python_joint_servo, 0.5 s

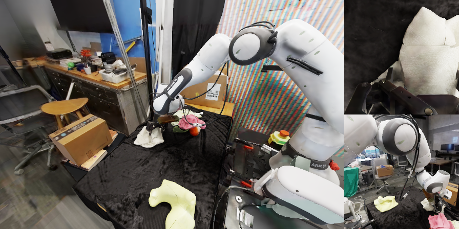R joints -8 54 10 -95 14 153 10, 684 53 22, 9 25 -96, 39 88 27, 88. Camera 283 538 616, 41 -71 -57, -86 -51 2
arm.servo_j([-0.134, 0.939, 0.182, -1.657, 0.245, 2.675, 0.168])
arm.gripper.move(0.088)

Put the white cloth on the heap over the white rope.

arm.servo_j([-0.113, 0.973, 0.165, -1.642, 0.239, 2.703, 0.184])
arm.gripper.move(0.025)
